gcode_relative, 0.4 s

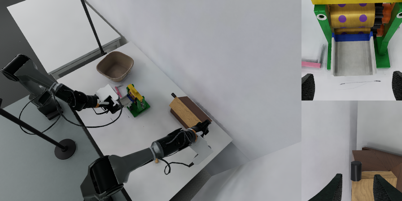R 521 -363 190, 72 -5 -69, -69 0 -72, 36. L 306 28 133, 68 0 -74, 1 -100 0, 82. Camera 187 -437 902, 30 41 -86, 80 -60 -1

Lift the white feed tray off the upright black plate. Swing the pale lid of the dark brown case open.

T1 G91 G1 X27.5 Y0.9 Z-24.7 A0.0 B0.0 C0.0 S34.4
T2 G91 G1 X29.0 Y-2.9 Z-23.1 A-0.3 B1.7 C-0.4 S82.3
